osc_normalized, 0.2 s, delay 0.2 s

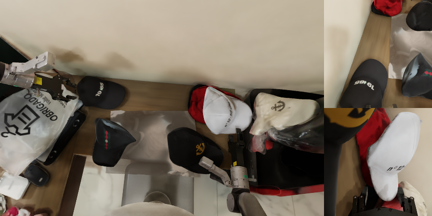R 339 -289 68, 96 -3 -27, 26 -10 96, 60. L 428 362 182, 13 -54 -83, -97 -23 -1, 44. Camera 190 2 818, 30 2 -95, 9 -100 1

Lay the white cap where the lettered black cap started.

[0.029, 0.003, 0.076, -0.012, -0.082, 0.038, -0.26, 0.000, 0.000, 0.000, 0.000, 0.000, 0.000, -0.29]
